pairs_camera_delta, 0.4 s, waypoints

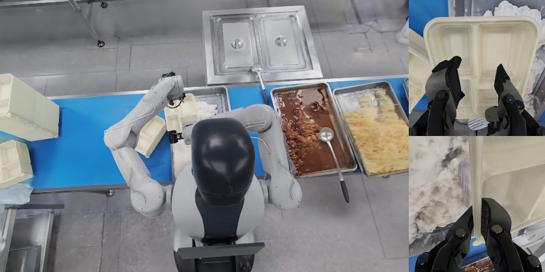R -73 -36 1208, -7 -8 99, -19 -98 -9, 4. L -150 -200 1184, -3 8 100, 98 -19 5, 40. Camera 1302, -1 -30 -95

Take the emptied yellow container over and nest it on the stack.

R: position x=+0 y=-1 z=+0 rotation rx=+0.1 ry=+0.0 rz=+0.0 grip=-4 | L: position x=-1 y=+1 z=+6 rotation rx=-2.1 ry=+0.2 rz=+0.0 grip=-1
